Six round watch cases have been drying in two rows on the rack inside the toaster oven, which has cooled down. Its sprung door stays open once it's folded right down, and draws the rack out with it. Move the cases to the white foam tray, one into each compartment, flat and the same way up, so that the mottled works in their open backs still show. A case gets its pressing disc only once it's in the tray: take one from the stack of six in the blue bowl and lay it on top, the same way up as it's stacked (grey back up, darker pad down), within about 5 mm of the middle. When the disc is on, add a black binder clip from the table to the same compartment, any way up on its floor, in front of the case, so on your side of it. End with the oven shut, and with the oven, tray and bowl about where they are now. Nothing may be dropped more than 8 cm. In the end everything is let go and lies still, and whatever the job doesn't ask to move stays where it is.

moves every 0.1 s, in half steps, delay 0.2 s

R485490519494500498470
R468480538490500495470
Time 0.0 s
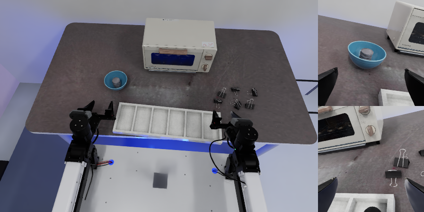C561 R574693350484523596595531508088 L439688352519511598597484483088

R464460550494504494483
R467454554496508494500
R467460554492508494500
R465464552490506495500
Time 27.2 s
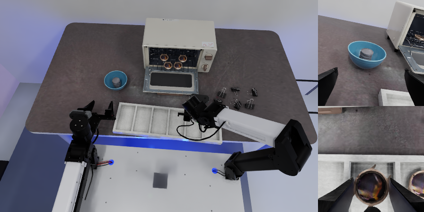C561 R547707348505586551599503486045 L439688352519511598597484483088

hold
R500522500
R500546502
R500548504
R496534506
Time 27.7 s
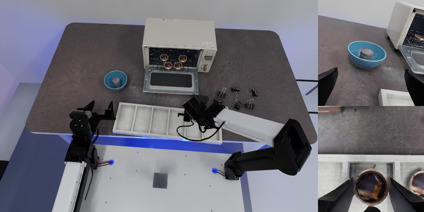C561 R547712348506586551599502486045 L439688352519511598597484483088

R494518504
R496508502
R498502502500498500514
R498500500498498500508
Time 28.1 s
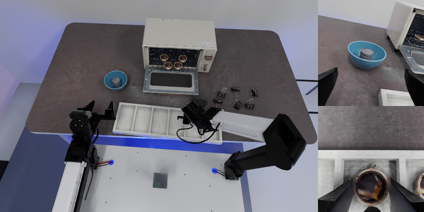C561 R547716349505586551599503485045 L439688352519511598597484483088

R500478500498498500510
R500456500
R500442498
R502440494
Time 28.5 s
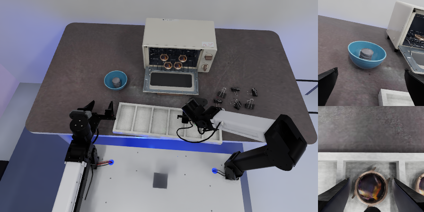C561 R547712350505585552599503486057 L439688352519511598597484483088

R502466492
R502490492
R502504492
R500502496
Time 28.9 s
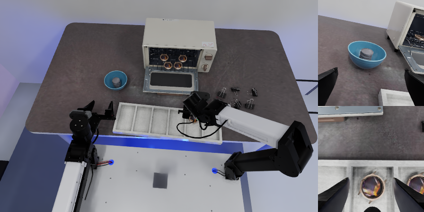C561 R547704349505586551599503486057 L439688352519511598597484483088

hold
hold
hold
hold
hold
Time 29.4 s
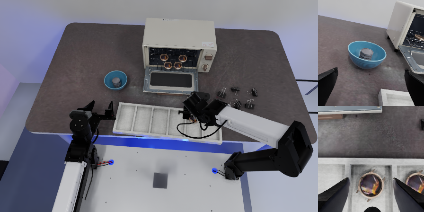C561 R547704349505586551599502486057 L439688352519511598597484483088

hold
R496498504
R485490519500494500500
R468482538498486502500
R453474560498478504500
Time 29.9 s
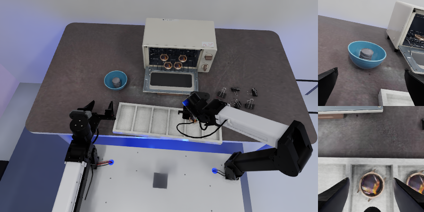C561 R546703350504586550599502487057 L439688352519511598597484483088

R444470577500470504500
R439466593502464504500
R435464607504458504500
R438466617508456506500
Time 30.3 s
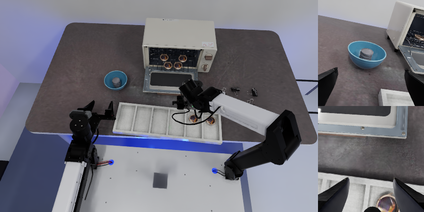C561 R536698365494587550600505503057 L439688352519511598597484483088

R444468619512454505500
R454472618514456503500
R462476612516458501500
R471482602516462501500
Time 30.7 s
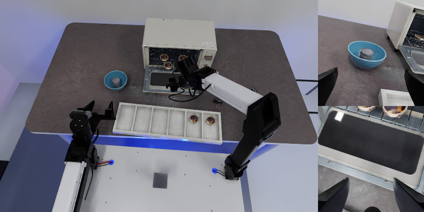C561 R526691388478583551595507529057 L439688352519511598597484483088

R478486585516466501500
R485490565514474501500
R490494541510482499500
R493498518506490500500
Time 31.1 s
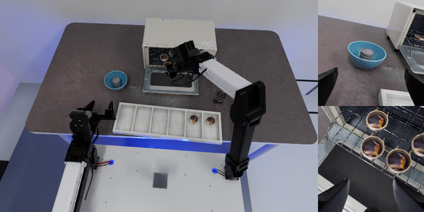C561 R522689406468578553588503548057 L439688352519511598597484483088

R494502506
R494502504
R496502504
R496502502
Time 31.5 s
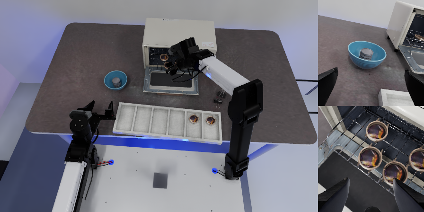C561 R522688408467577554586501551057 L439688352519511598597484483088

R496502502
R496502502
R498502502
hold
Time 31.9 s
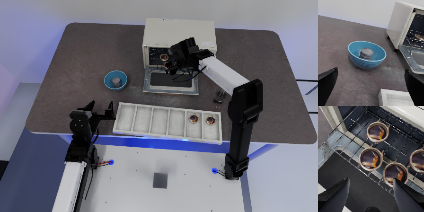C561 R521688408466577554586502552057 L439688352519511598597484483088

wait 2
R487514519500502500500
R476530537500504500500
R472542541
R472538539500504500500
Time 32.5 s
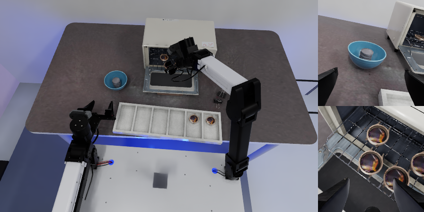C561 R519691412466577554586502552057 L439688352519511598597484483088

R478532535
R483532529
R493518516500504500475
R498506506500504500475
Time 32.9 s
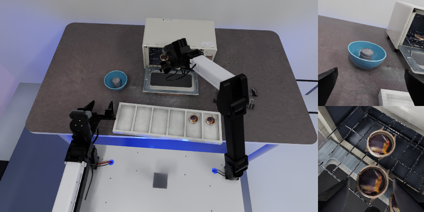C561 R514698418466577554586502551057 L439688352519511598597484483088

R500502500500502500486
R498502498498500500488
R498502498498500500488
R498502498498500500488
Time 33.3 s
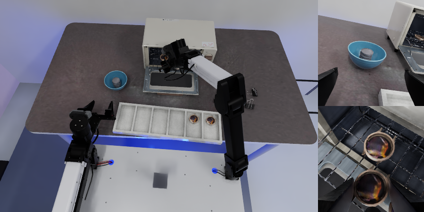C561 R514699419467577555587502550045 L439688352519511598597484483088

R502484492
R505468488
R511456477
R515452473
